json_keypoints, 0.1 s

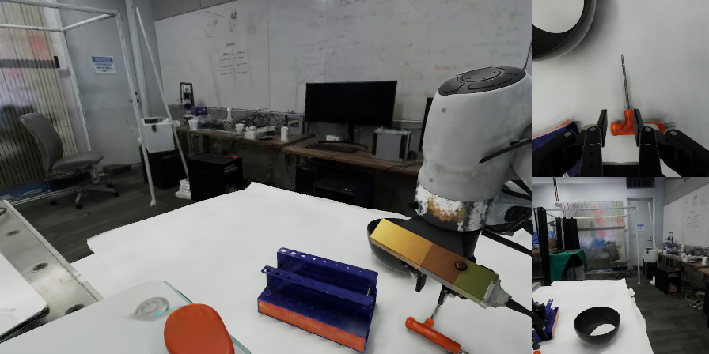R 428 67 69, 8 -25 -97, -100 4 -9, 32. Camera 317 522 407, 71 -63 -32, -67 -74 -3
{"arm": {"points": [418.2, 96.0, 184.9, 453.5, 65.5, 71.3, 401.5, 67.7, 66.5]}}

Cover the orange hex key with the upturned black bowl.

{"arm": {"points": [418.5, 81.6, 221.8, 452.9, 48.7, 108.7, 402.1, 56.5, 102.8]}}
